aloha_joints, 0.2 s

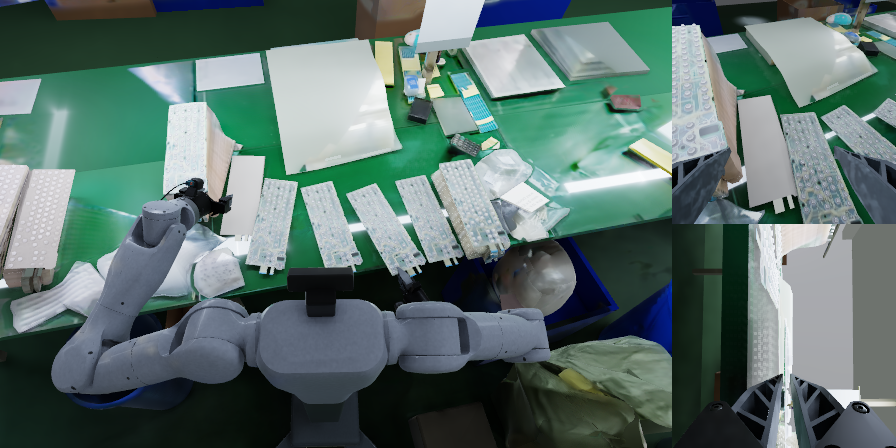R joints -76 -27 -2 -84 -23 14 -70, 326 -241 32, 91 40 0, 0 -1 100, 5. L joints 109 -23 -114 -125 -83 51 12, 450 293 283, 76 -23 -60, -27 -96 3, 83. Camera -198 -6 1216, 51 -3 -86, -2 -100 2
[1.910, -0.403, -1.987, -2.176, -1.440, 0.884, 0.216, 1.00, -1.320, -0.478, -0.036, -1.464, -0.394, 0.242, -1.230, 0.06]

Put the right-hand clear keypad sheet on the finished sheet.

[1.910, -0.403, -1.987, -2.176, -1.440, 0.884, 0.216, 1.00, -1.318, -0.473, -0.035, -1.465, -0.394, 0.243, -1.232, 0.00]
